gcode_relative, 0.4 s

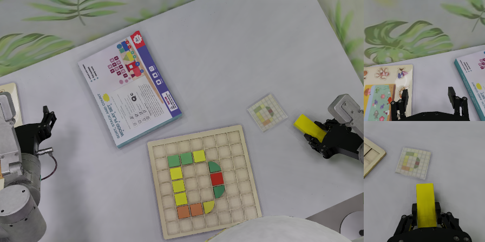R 225 -317 43, 59 30 -75, 46 -89 0, 30. L 462 236 166, 79 -9 -61, -13 -99 -3, 71. Camera 145 40 1023, 22 -9 -97, -39 -92 0

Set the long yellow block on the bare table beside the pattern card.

T1 G91 G1 X1.9 Y-9.3 Z-24.0 A0.0 B-0.2 C-2.5 S46.4
